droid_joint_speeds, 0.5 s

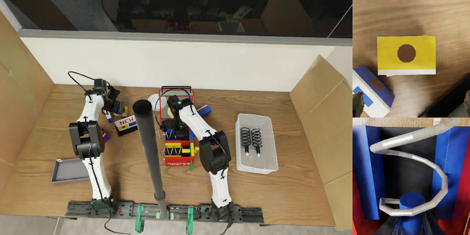R joints 29 120 105 -73 -1 -65, 365 -53 108, 1 2 -100, 100 5 1, 20. L joints 9 125 109 -52 11 23, 509 310 103, 38 -11 -92, -24 -97 2, 92. Camera -112 -36 1008, 54 0 -84, 3 -100 2

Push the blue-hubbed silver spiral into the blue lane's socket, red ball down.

[-0.03, -0.02, -0.06, 0.03, 0.00, -0.03, 1.00, 0.00, 0.00, 0.00, 0.00, 0.00, 0.00, 0.00]
